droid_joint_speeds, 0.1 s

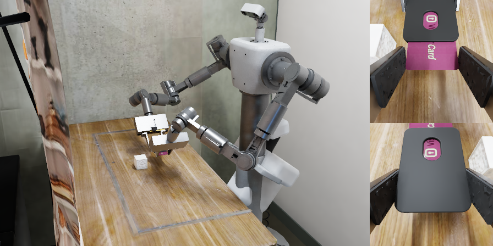R joints 147 -71 -132 -70 85 82 -57, 494 -92 67, 0 71 -70, 100 0 0, 64. L joints -119 -90 136 -94 -49 77 36, 493 5 80, 0 -71 -70, -100 0 -1, 53. Camera 998 1672 867, -33 -88 -34, -94 35 0

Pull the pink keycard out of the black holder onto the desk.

[-0.03, 0.10, 0.03, -0.03, 0.06, 0.03, -0.06, 0.75, 0.02, 0.11, -0.05, -0.09, -0.07, 0.04, 0.03, 0.51]
